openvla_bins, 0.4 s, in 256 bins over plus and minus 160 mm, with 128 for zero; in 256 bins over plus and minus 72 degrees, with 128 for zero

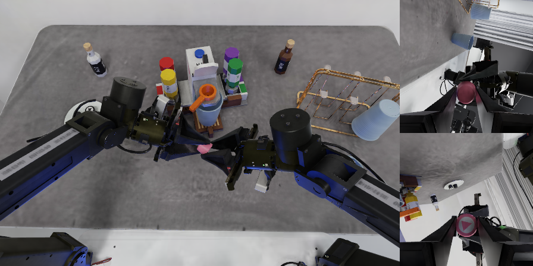R 20 38 552, -86 -2 51, -42 59 -69, 31. L 3 27 554, 94 27 22, 35 -61 -71, 29. Camera 726, -1 -46 -89

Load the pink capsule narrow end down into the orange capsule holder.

127 128 128 128 128 129 0 128 128 128 128 128 128 118
